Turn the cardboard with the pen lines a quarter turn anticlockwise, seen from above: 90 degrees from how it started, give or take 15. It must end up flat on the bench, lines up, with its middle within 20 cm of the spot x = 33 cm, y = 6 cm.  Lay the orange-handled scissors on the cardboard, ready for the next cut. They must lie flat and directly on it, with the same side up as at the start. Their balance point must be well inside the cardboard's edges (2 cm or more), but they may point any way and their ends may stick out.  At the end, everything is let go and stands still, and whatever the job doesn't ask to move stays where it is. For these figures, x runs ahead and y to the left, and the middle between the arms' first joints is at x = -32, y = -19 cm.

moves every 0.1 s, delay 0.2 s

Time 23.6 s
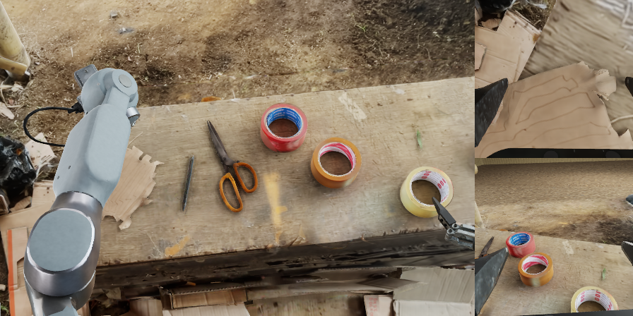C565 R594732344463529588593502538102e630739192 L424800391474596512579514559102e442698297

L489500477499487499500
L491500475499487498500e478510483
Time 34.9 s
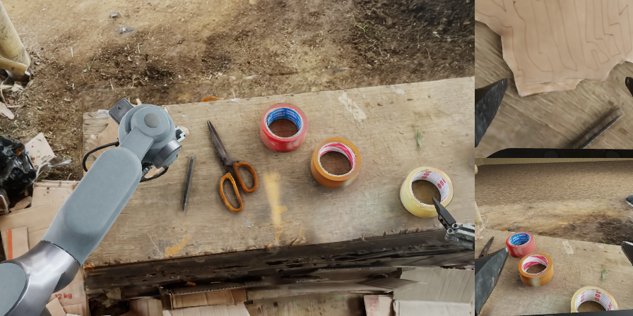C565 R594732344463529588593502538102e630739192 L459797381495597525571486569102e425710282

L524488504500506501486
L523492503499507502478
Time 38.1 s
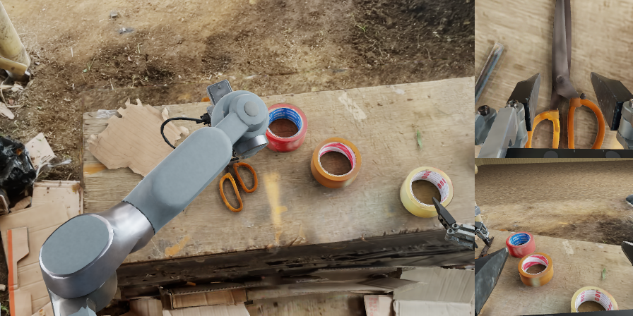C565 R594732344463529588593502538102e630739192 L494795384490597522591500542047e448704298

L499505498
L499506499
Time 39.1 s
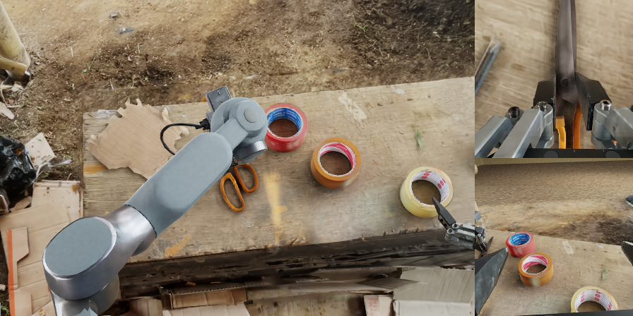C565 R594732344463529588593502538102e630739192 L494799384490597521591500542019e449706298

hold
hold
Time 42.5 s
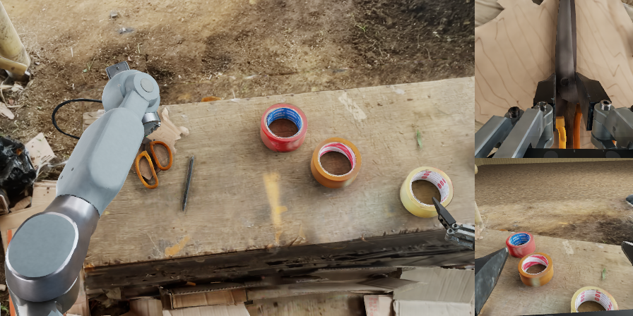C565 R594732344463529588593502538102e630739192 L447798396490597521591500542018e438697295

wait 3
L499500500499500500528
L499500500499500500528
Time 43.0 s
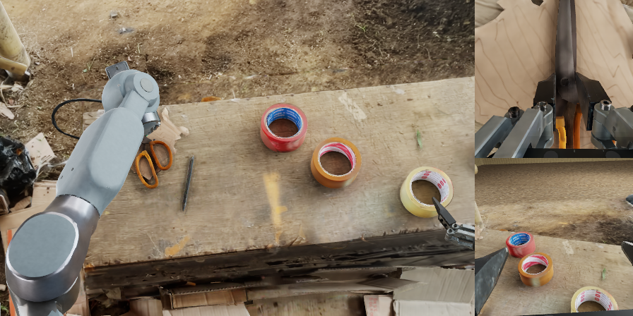C565 R594732344463529588593502538102e630739192 L447798396490597521591500542018e438697295

L499499501500500500521
L501499501500500499506
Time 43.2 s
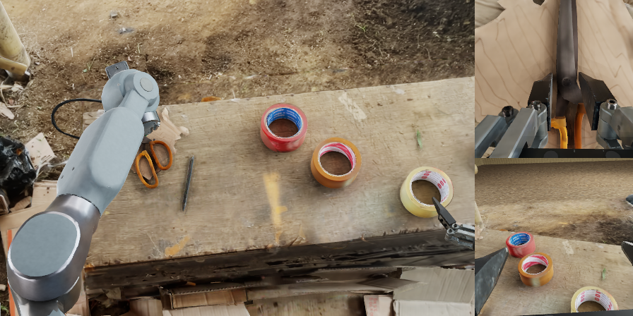C565 R594732344463529588593502538102e630739192 L447798396490597521591500542032e439697296

hold
hold
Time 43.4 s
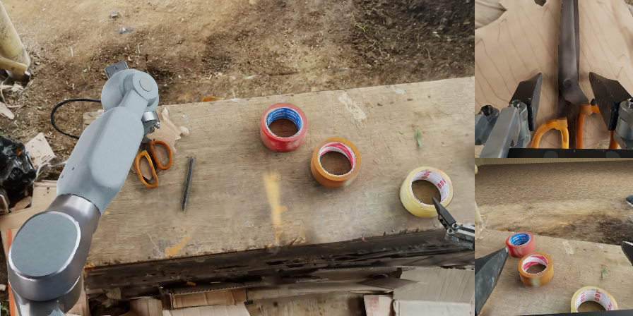C565 R594732344463529588593502538102e630739192 L447798396490597521591500542045e439697296

hold
L501492500
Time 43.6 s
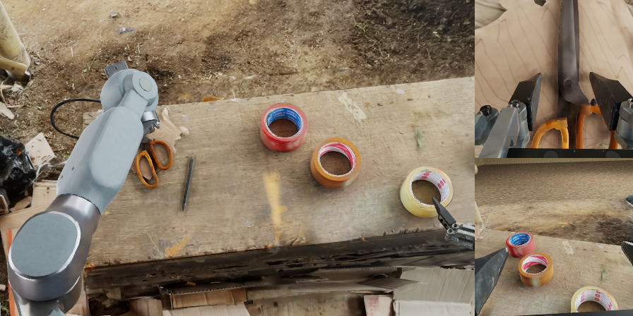C565 R594732344463529588593502538102e630739192 L446798396490597521591500542045e439697296

L501485500
L501468498
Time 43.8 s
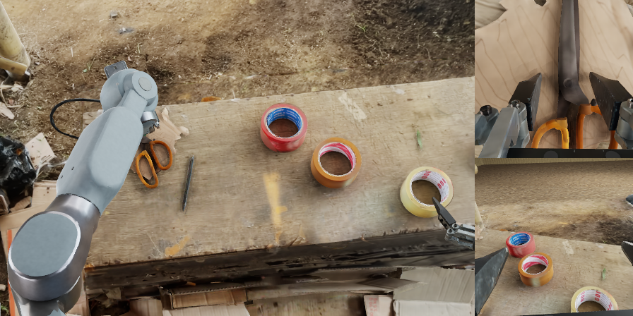C565 R594732344463529588593502538102e630739192 L447798396491597520591500542045e439697296

L502457495
L504448490
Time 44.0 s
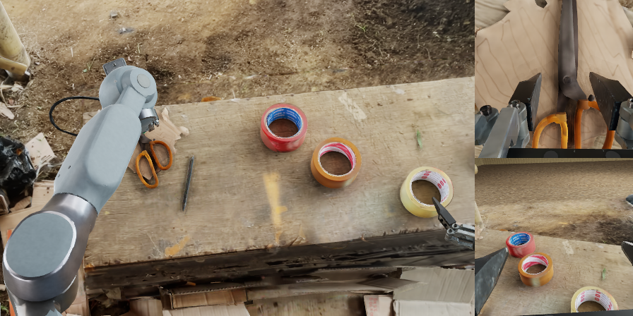C565 R594732344463529588593502538102e630739192 L446794396491598520591500542045e437695295

L507446483
L506467489
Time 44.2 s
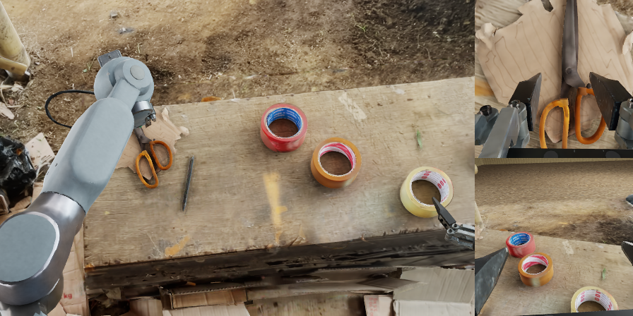C565 R594732344463529588593502538102e630739192 L446785394490598520590500543045e432690293

L506489498
L502502498
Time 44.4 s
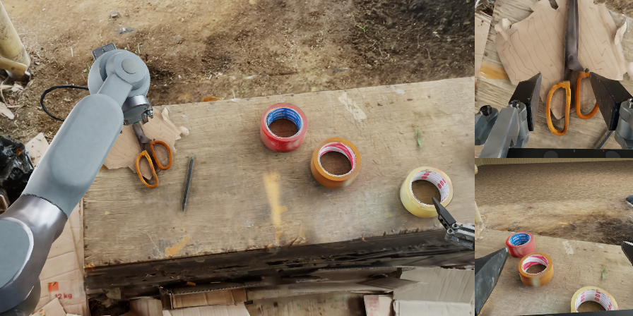C565 R594732344463529588593502538102e630739192 L447775391491597520590500543045e428686291

L500502499
hold
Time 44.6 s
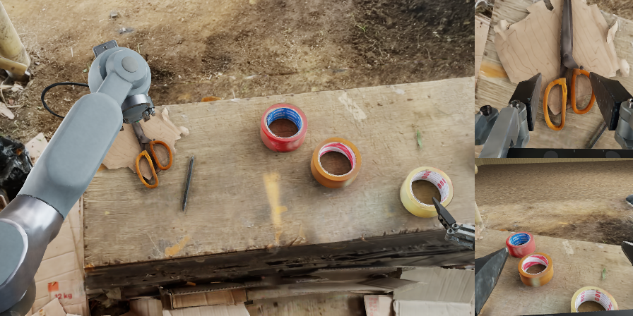C565 R594732344463529588593502538102e630739192 L448774391491597521591499542045e427685290

hold
hold
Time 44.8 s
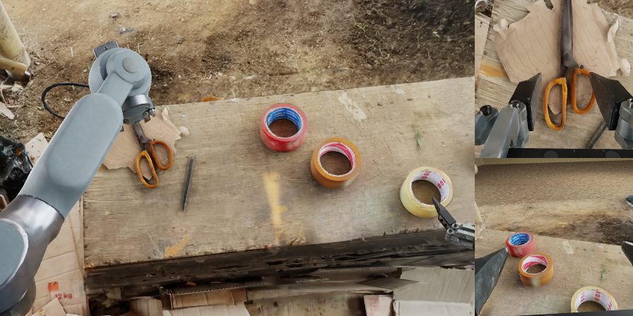C565 R594732344463529588593502538102e630739192 L448774390491597521591500542045e427685290

hold
hold
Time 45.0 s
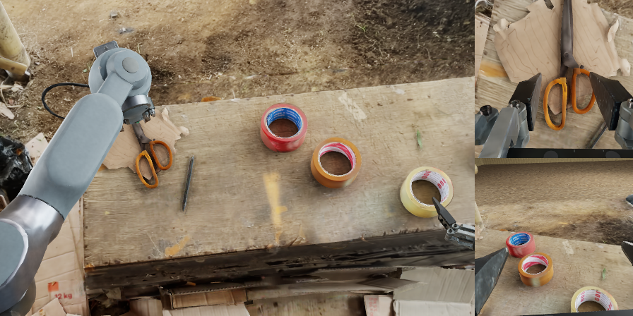C565 R594732344463529588593502538102e630739192 L448774390491597521591500542045e427685290

hold
hold
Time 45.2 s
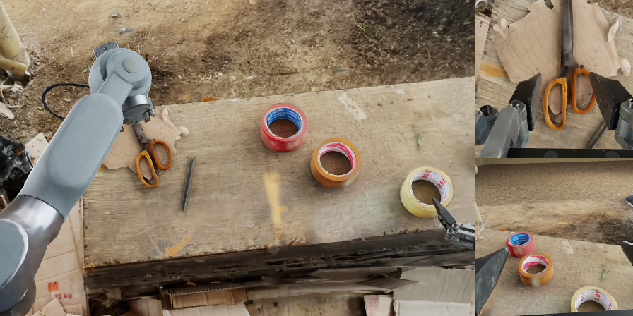C565 R594732344463529588593502538102e630739192 L448774390491597521591500542045e427685290

hold
hold
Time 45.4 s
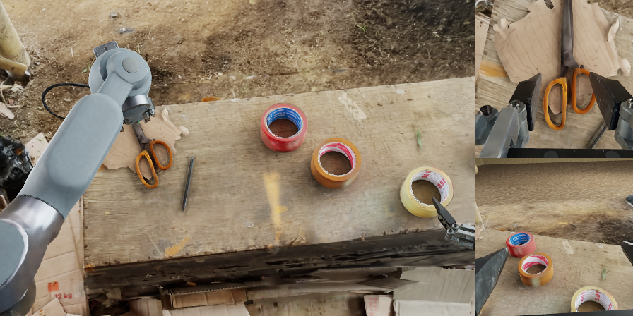C565 R594732344463529588593502538102e630739192 L448774390491597521591500542045e427685290

hold
hold
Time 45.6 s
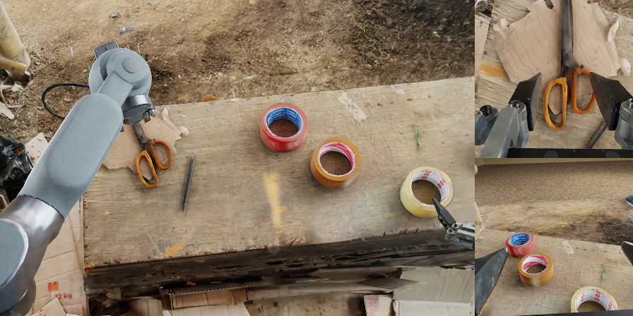C565 R594732344463529588593502538102e630739192 L448774390491597521591500542045e427685290

hold
hold
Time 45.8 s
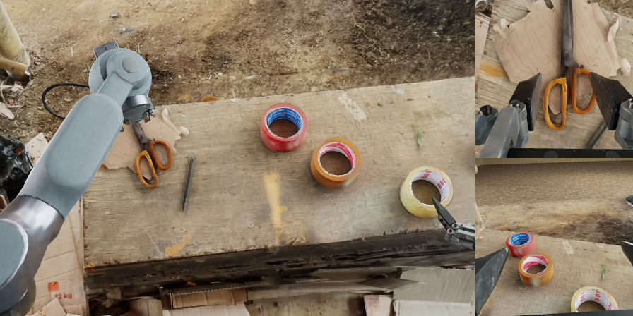C565 R594732344463529588593502538102e630739192 L448774390491597521591500542045e427685290

done
